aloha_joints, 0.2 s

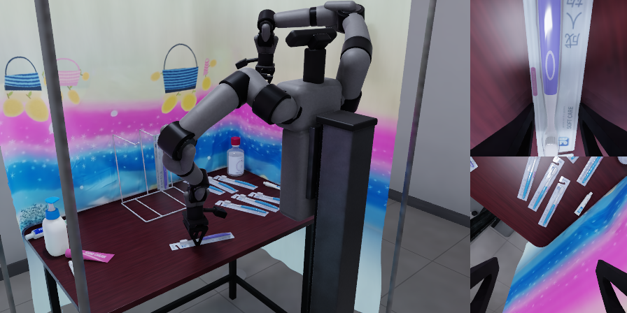R joints -116 48 -87 -97 83 81 -31, 361 -169 472, 4 0 -100, 67 -74 2, 89. L joints -25 65 -72 -113 -33 28 -46, 276 222 12, 0 0 -100, -95 32 0, 39. Camera -844 991 811, 72 -61 -34, -65 -76 0
[-0.443, 1.139, -1.262, -1.976, -0.572, 0.483, -0.809, 0.44, -2.023, 0.829, -1.520, -1.687, 1.443, 1.412, -0.533, 0.99]

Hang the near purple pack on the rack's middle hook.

[-0.480, 1.183, -1.279, -2.053, -0.568, 0.501, -0.830, 0.38, -2.023, 0.829, -1.520, -1.687, 1.443, 1.412, -0.533, 0.99]
